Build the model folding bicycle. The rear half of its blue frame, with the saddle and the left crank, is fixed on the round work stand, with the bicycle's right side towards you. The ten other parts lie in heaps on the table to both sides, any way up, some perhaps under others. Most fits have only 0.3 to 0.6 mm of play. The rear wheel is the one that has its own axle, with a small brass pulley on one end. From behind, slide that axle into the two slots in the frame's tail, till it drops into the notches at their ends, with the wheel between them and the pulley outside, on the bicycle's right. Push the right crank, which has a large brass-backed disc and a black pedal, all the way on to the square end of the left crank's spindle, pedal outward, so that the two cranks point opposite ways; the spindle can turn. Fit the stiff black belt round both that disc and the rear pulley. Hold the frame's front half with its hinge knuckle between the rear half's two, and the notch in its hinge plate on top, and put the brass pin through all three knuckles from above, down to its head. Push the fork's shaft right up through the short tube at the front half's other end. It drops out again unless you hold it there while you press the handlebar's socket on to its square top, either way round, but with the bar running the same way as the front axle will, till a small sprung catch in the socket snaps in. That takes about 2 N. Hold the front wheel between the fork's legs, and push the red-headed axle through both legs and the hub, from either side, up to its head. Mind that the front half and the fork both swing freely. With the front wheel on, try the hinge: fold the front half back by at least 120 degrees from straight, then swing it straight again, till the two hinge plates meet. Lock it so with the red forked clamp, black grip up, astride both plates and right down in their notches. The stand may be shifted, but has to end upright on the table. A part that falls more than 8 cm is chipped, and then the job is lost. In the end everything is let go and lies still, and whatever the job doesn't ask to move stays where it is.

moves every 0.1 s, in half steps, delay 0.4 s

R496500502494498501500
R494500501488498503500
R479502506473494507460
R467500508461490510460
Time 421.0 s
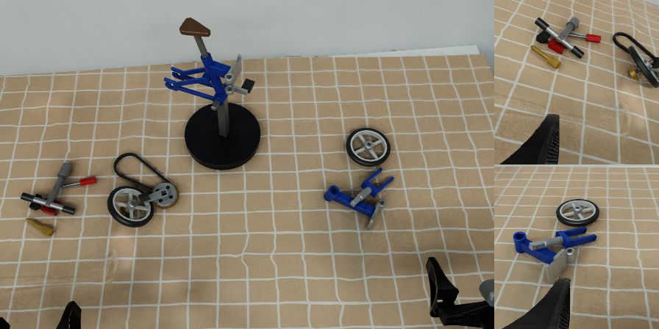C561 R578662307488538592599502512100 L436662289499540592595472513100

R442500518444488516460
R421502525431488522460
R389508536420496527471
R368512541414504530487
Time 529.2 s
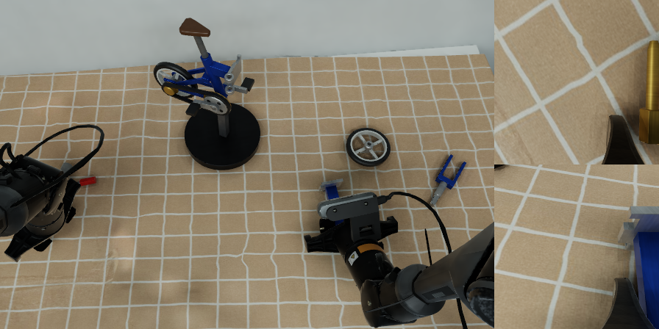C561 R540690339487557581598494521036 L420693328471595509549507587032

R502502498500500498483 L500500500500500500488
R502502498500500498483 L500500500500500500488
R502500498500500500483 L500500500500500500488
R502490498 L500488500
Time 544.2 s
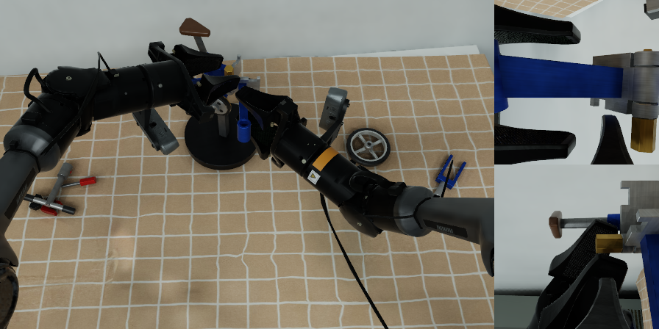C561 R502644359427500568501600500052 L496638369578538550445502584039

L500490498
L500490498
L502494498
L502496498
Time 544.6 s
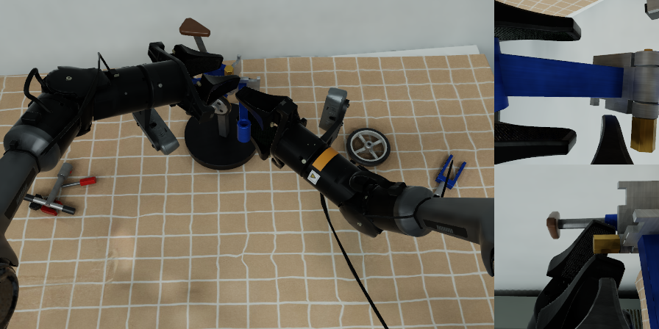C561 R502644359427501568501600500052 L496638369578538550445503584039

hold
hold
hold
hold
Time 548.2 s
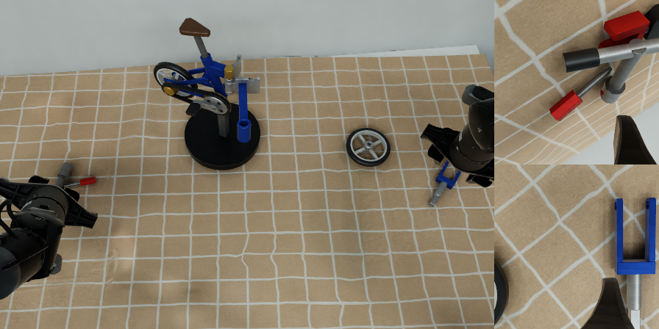C561 R590679352516597521581499442049 L424679342474570566415451519023

hold
hold
hold
R503516506 L493512509498496502500
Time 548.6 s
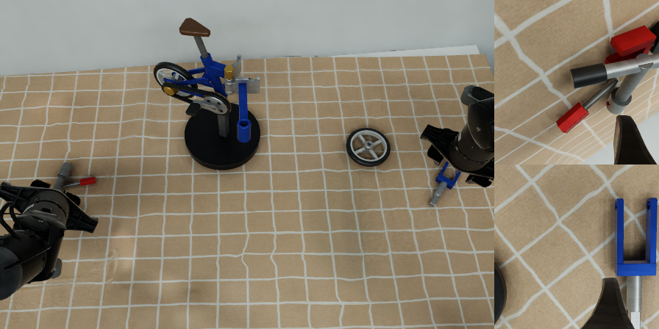C561 R590679352516597520581499442049 L424681341474571565416450521023

R507532511 L486522521496494502500
R507542511 L485526528496496502500
R507540513 L486520533496498500500
R505534511 L489516529
R505530507 L493512525498500500500
R506522503 L500508520
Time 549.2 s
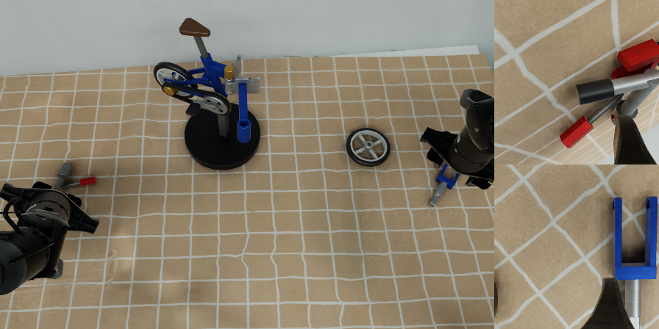C561 R591683352516597518581497442049 L423685342473573562415451521023

R506520501 L502506518
R504520500 L500506518498502496500
R504522502 L500506518
R504522502 L500506520
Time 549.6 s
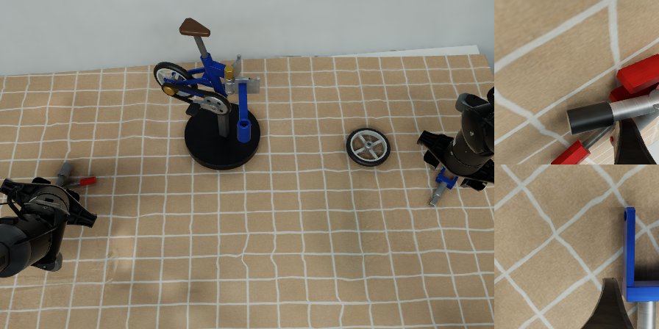C561 R591688354515597518581498442049 L421688345471575560416450521023

R504518500 L502504516
R504512498 L503500512
R502506498 L505496511
R502504496 L505496509
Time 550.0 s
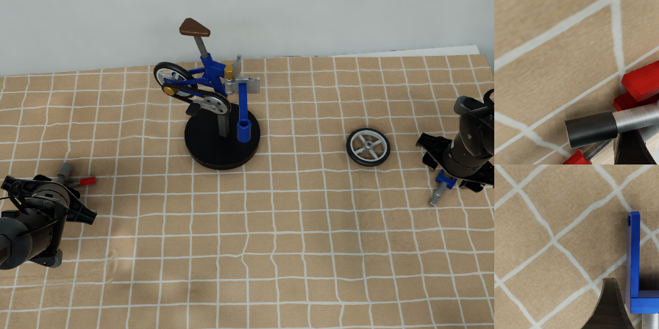C561 R591690355515597518581498442049 L420690347471576559416451522023

R500504496 L505496509
R500504496 L505496509
R500504498 L505496509
L503496506
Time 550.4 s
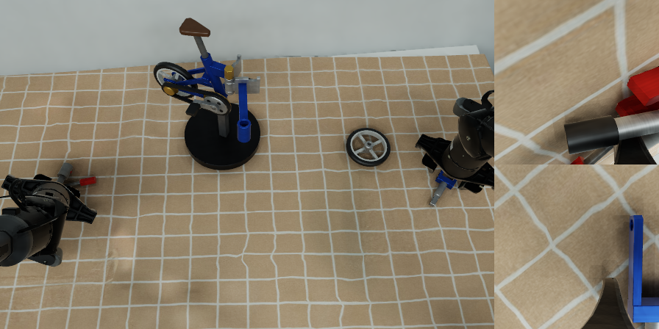C561 R592691355515597518581498442049 L420691348471576558415451522023

L502498504
L500498500
hold
hold
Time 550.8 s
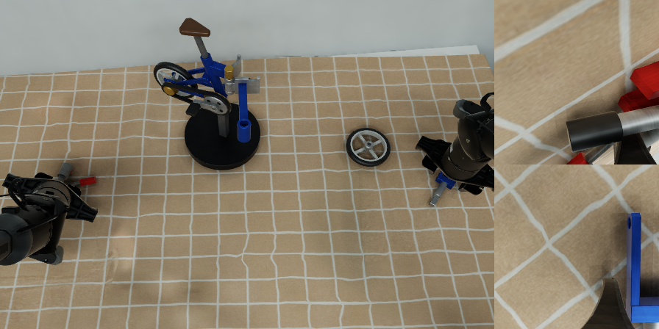C561 R592692355516597518581498442049 L420691348473576559415452522023

R500498500502500500460 L500500500498500502476
R500500500500500500460 L500500500498500500476
R500498500500500500465 L500500500500500500490
R500498500500500500471 L500500500500500500490
R500498500500500500471 L500500500500498500490
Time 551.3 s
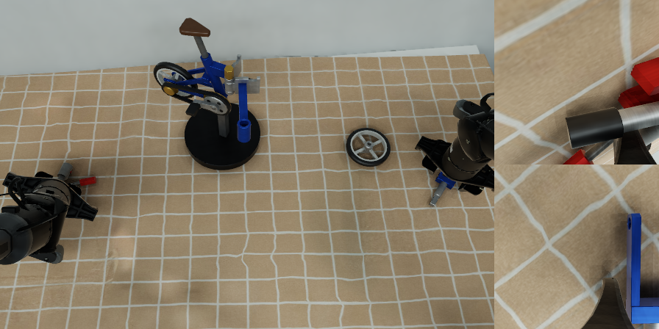C561 R592692355516597519581498442042 L420691349473576559415452522017

R500498500500500500471
R500478500 L500478500504500500490
R500458500 L502458498508500501490
R500440500 L502442498510500501490
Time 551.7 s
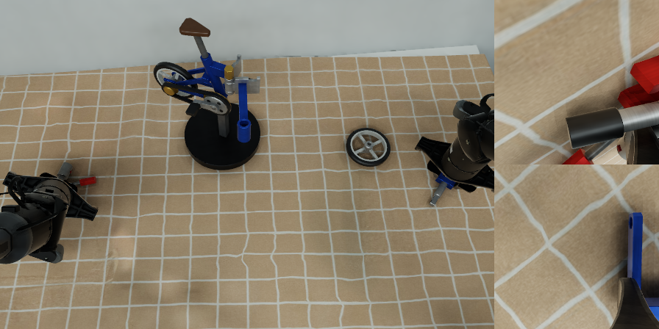C561 R592692354516597519581498442030 L420691349473576559415452522010

R498430502 L504432498512502501490
R496448504 L502450498510502501490
R496470504 L502470498
R496484502 L502486496
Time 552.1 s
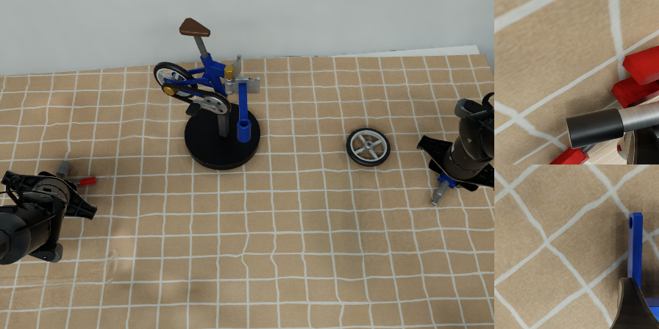C561 R592690354516597518581497442030 L420688349473575560415452521010

R496488504 L502490498
R495488506 L502490498
R495488506 L504488500
R496490504 L504490500
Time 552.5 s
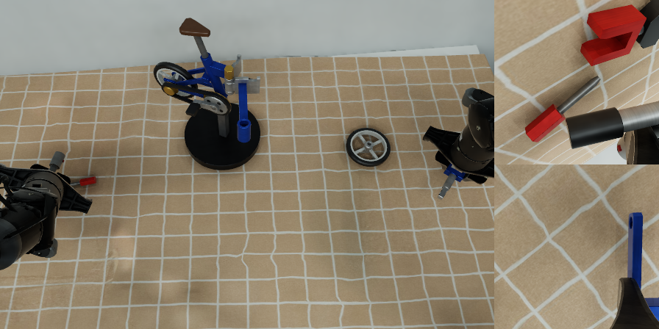C561 R593684354516597518581497442030 L420682349472573563415451519010

R498494502 L502494500
hold
hold
hold
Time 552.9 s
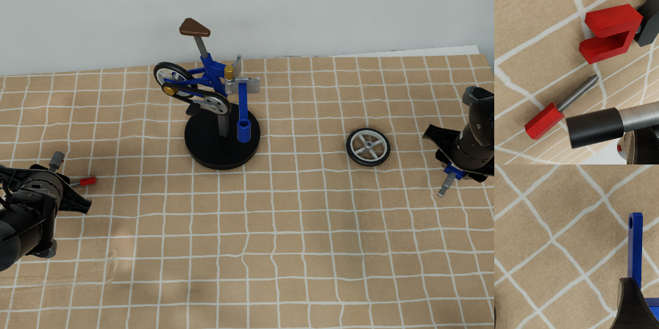C561 R592683354516597519581498442030 L420681349472572563415451519010

hold
hold
R494498501500494498490 L506496501500506502490
R488498501498488496490 L512490501500512504490
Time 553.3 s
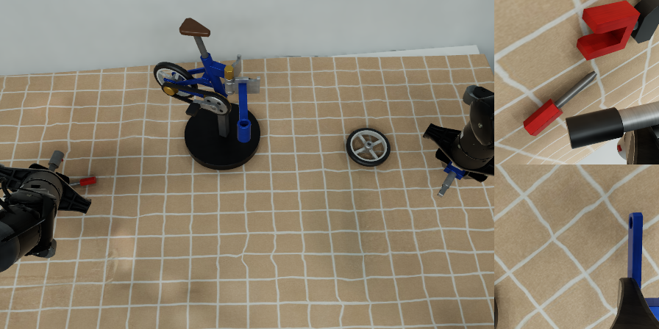C561 R592682354516597518581498442030 L420681349473572564415451519010

R476496497495470489490 L530478503501528508490
R464494496494456483490 L546468503503542512490
R452492495493436475490 L566454503504560521490
R445492492489424469490 L578444503503574525490
R435492487488414462490 L590434504506584533490
R432494482486408460490 L596430505510590537490
R430494482487404456490 L600424505515594542490
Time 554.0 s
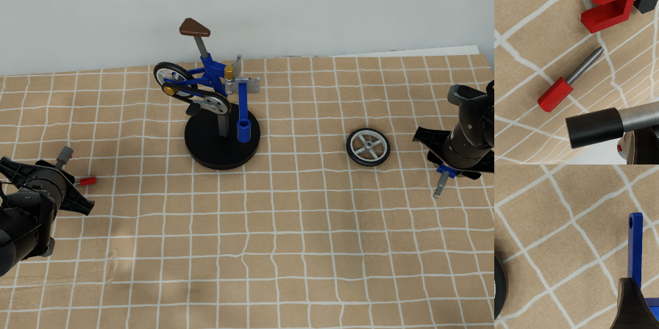C561 R587681354517597520589494455030 L425677349480570569421447531010

R430496482487402454490 L600420509519594542490
R429494484487402452490 L602416510525594545490
R429494484490404450490 L602416510525592543490
R429492486490406449490 L600418507525590547490
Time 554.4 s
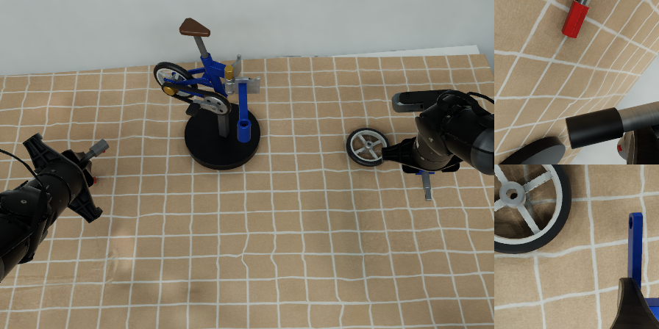C561 R575679354523594525597476501030 L440667349503567574452436560010

R427494486492406447490 L598422505524588553490
R427496486492406445490 L594426503523584559490
R425498487492406443490 L592430502525582561490
R423498489495408441490 L586436504525576565490
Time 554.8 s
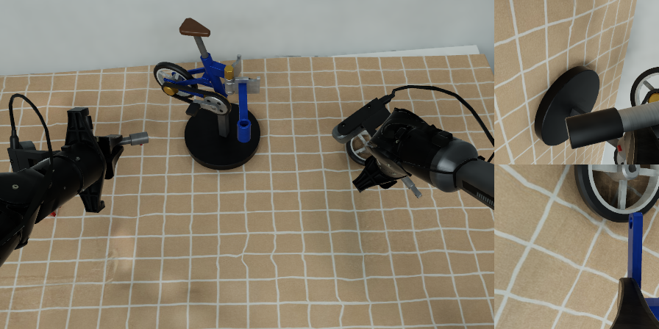C561 R562677352529589534574456551030 L456655351528562574501423564011

R421496491497410439490 L584442506525574567490
R416494492501410438490 L582446507524566569490
R414492494503412436490 L578446509526560569490
R412492494506414432490 L572448508527550565490
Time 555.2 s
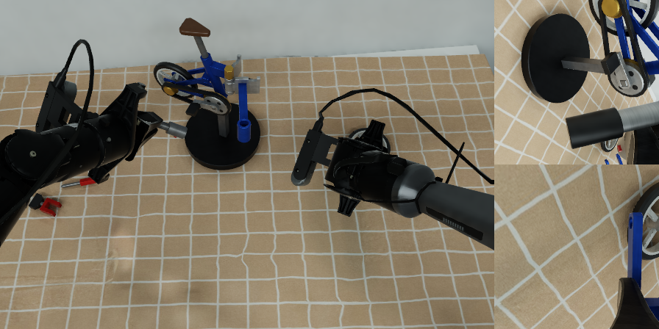C561 R548675349531582548525445580030 L472642351543563564552424539011

R410490494508416430490 L567450510527544559490
R410490494512420431490 L561456511526536553490
R412490494514424433490 L557458513527530549490
R416490494515432437490 L551466512523522543490
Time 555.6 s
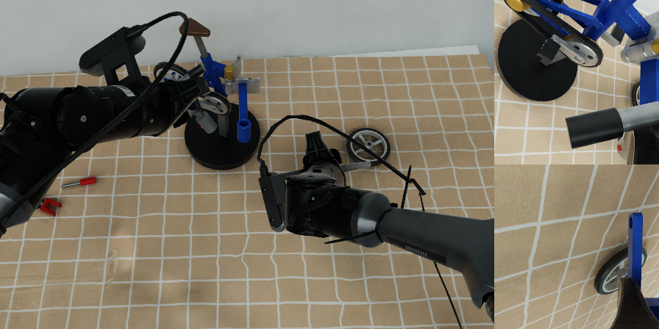C561 R534673347527573562466447577030 L486632351541571557586448503011

R422490493515438439490 L545472511520518538490
R430492494516446444490 L531488510513512528490
R436492495516452447490 L521500508506506519490
R444492496515460455490 L513506508503502510490
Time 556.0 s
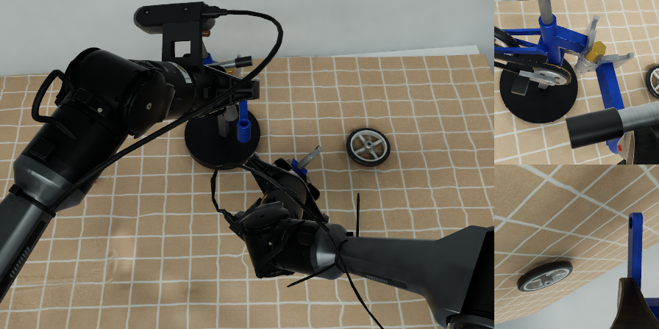C561 R519672345519561576421464549030 L497624351532574559595477478011

R452490499514466461490 L509506509
R466486500513476471490 L507502509
R477484503510484479490 L507500509
R489488505508492487490 L507500509
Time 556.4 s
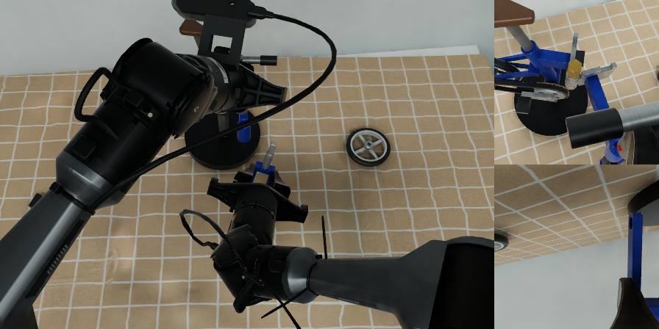C561 R508670344510552585403486520030 L501622351524575562595493471011

R497492506505498491490 L507500509
R500498504503500494490 L505500507
R500500502503500494490 L506498505
R502504500 L504496504
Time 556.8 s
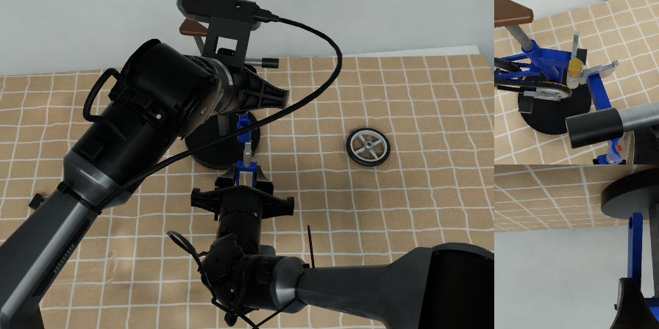C561 R502667344506547588400498507030 L502622351523575562595495470011

R504506500 L502496502
R502506500
R502506500
R500504500
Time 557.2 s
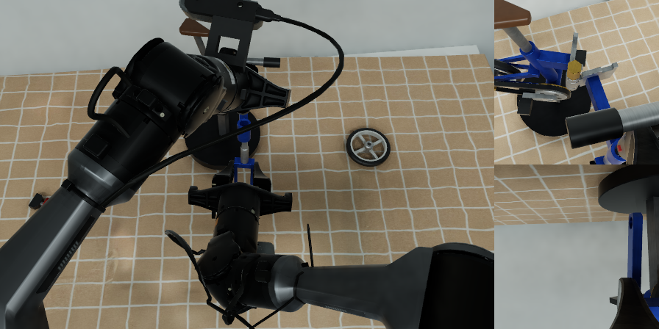C561 R502666344505546589400500506030 L502623352523575562595495470011

hold
hold
hold
hold
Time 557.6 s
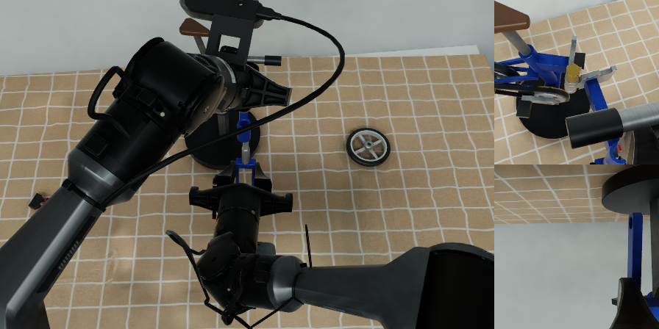C561 R502667344507545589400501507030 L502622352523575562595495470011

R496496500502496500490
R492494497502494502490
R494494497
R498498496
R502498498
R502496498
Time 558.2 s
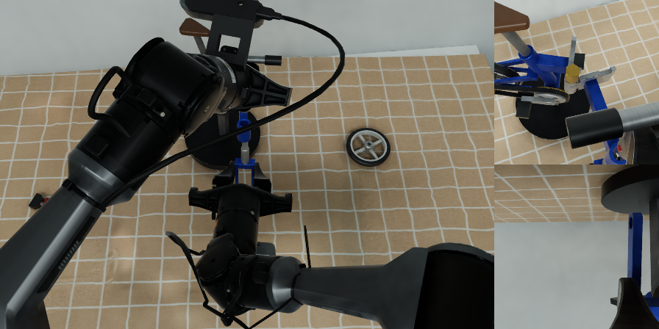C561 R502666344506545589400502506030 L502622352524574562595495470011

R500496498498500504490
R500494500
R502494500
R502494500
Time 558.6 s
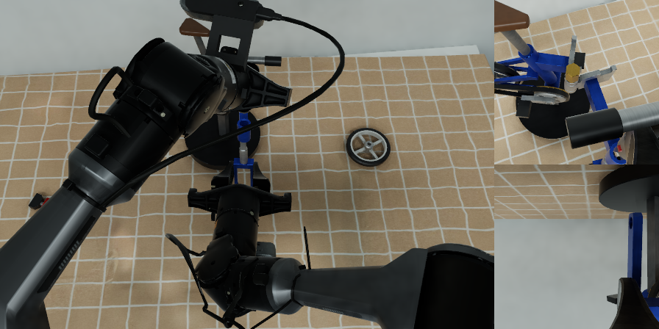C561 R502666344506544590400503505030 L502623352523575562595495470011

R502494500
R502492500
R502494500
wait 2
R502500500
R502498500
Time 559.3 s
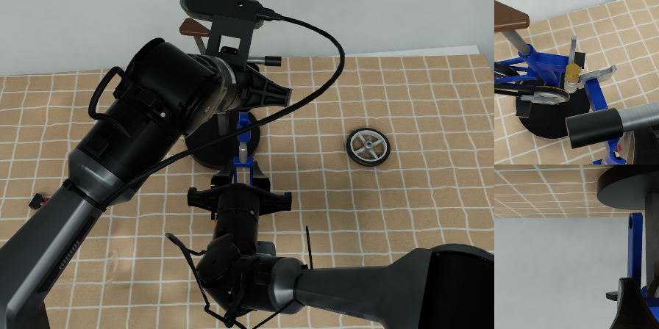C561 R501665344505544590400501504030 L502623352523575562595495470011

R502496500
R500496498
R498494496
R498494496
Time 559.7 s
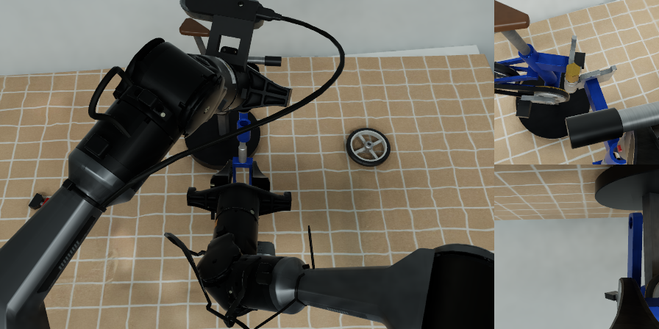C561 R501665344504545589400501504030 L502623352523575562595495470011

R500494498
R501496506
R501498510
R499496506
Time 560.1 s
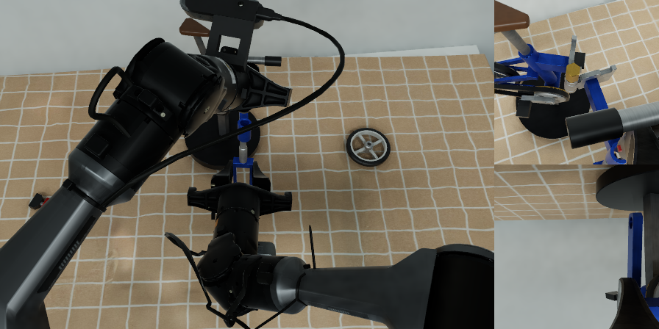C561 R501665344504545589400501504030 L502623352523575562595495470011

R498492500
R496492500
R496494502
R498494502
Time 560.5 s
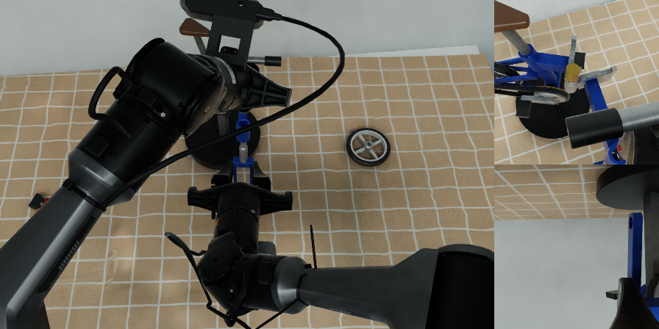C561 R501664344504545589400501504030 L502623352523575562595495470011

R496494502
R496494502
R496494502
R498496502
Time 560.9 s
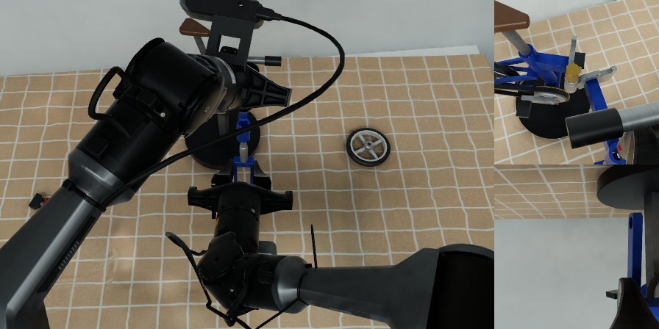C561 R501664344504545589400501504030 L502623352523575562595495470011

hold
hold
hold
hold
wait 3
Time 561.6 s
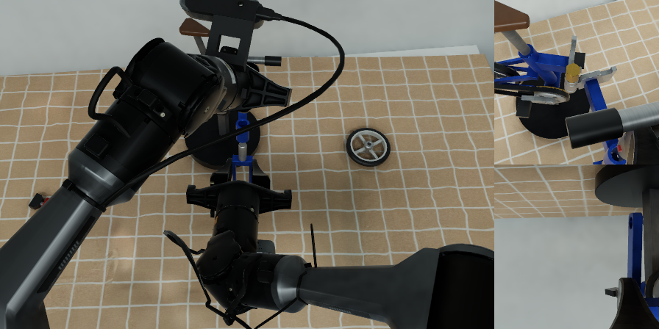C561 R501664344504545589400501504030 L502623352523575562595495470011

R502500500
R502498502
R502492504498502500490
R502486504
R502482504496502500490
R499478506
R499478506
R499474508498502502490
R499470510
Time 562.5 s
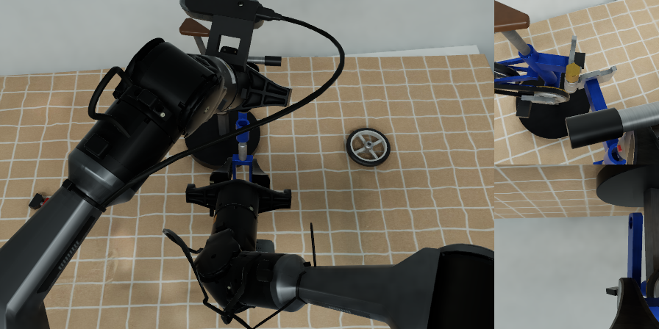C561 R501663344505546589400501505030 L502623352523575562595495470011

R499470510
R501474510
R503484508
R503488506
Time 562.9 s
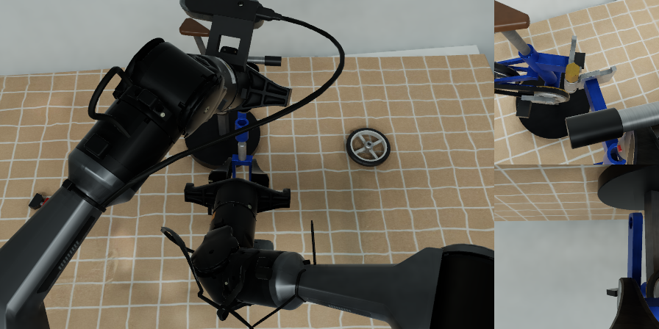C561 R501662343506548587400502506030 L502623352523575562595495470011

R503490506
R503490506
R503490506
R503490506
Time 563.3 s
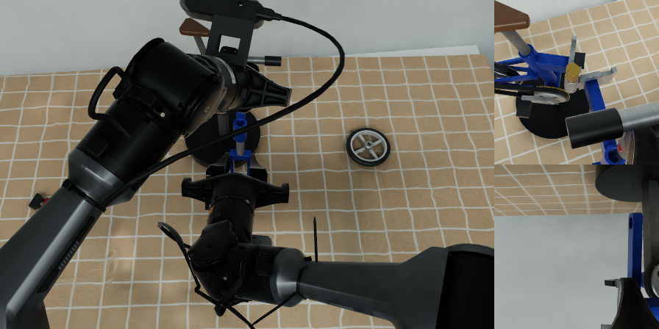C561 R500660344506548588400502506030 L502623352523575562595495470011

R503490506
R501494506
R501494506
R500496504
R500496504
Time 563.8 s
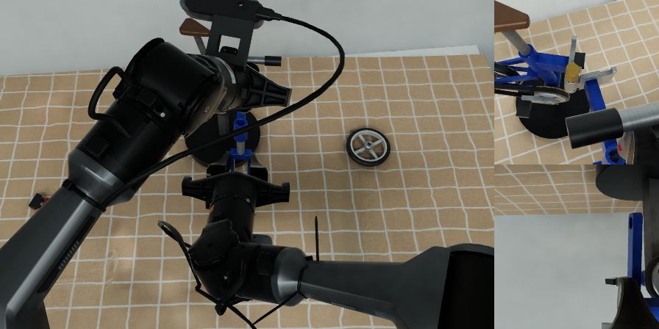C561 R501659344506548588400502506030 L502623352523575562595495470011

R500494504
R500492504
R499488506500502500490
R499482506
R501478506
R501474508
R501474506
R499470506
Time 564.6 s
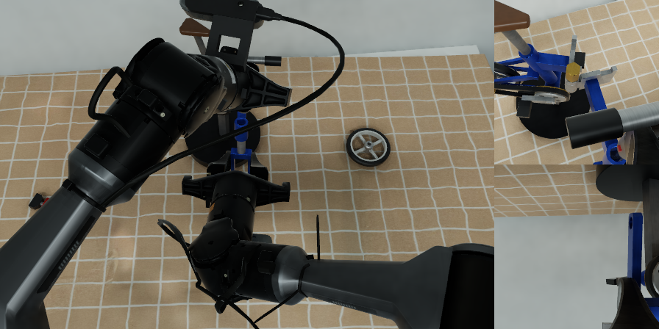C561 R501659344507549587400501507030 L502623352523575562595495470011

R500478502
R500490500
R500490498500502498490
R500488498
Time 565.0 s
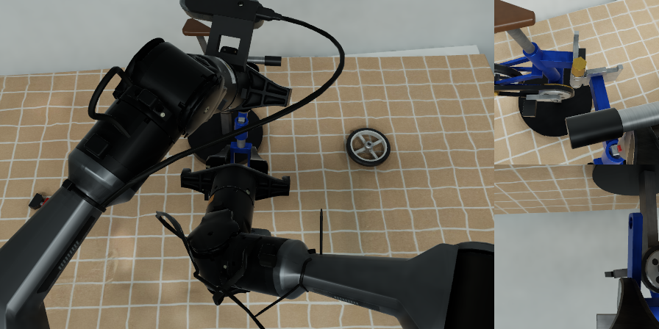C561 R501655345507549587400500508030 L502623352523575562595495470011

R500490498
R501498494
R501500494
R500500496
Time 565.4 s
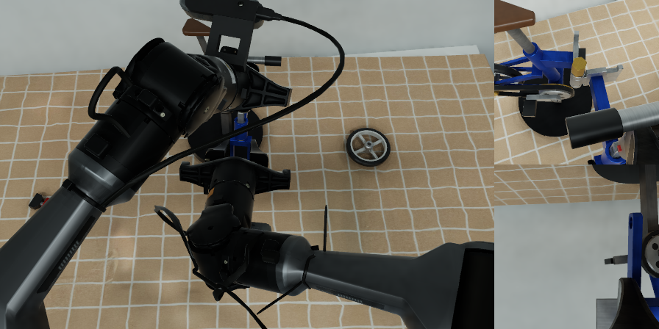C561 R500652346507548587400501508030 L502623352523575562595495470011

R498500496
R498500496
R498500496
R498500496
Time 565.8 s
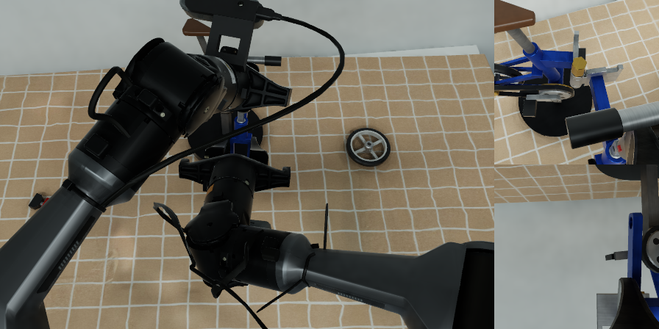C561 R501651346508548587400501508030 L502623352523575562595495470011

R498500496
R498500496
R498500496
hold
L497502506498504500490
L495506509494506499490
L497504508494506501490
L499508508492508501490
L499516508488508503490
L501520506490508503490
L502518504492504503490
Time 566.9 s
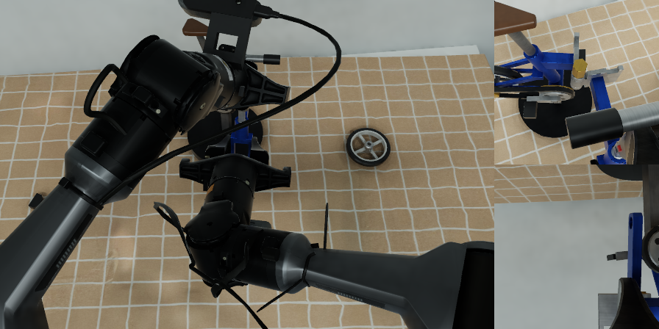C561 R501651346508548587400501509030 L502622353525574562595494469011

L502516502494504503490
L502514502494502501490
L502514500
L504514500
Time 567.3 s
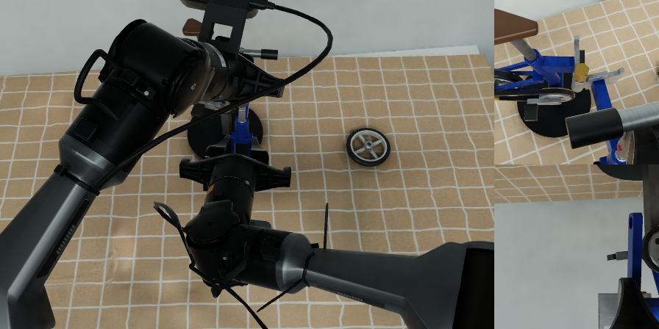C561 R501651346508548587400501509030 L501622354527576559594493466011

L502512500
L502506500
hold
hold
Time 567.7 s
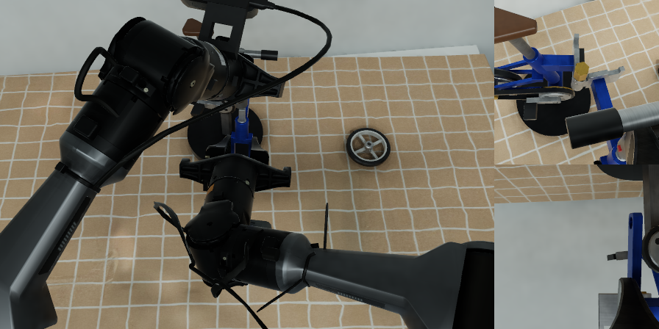C561 R501651346508548587400501509030 L501622354527577558594493466011

hold
hold
hold
hold
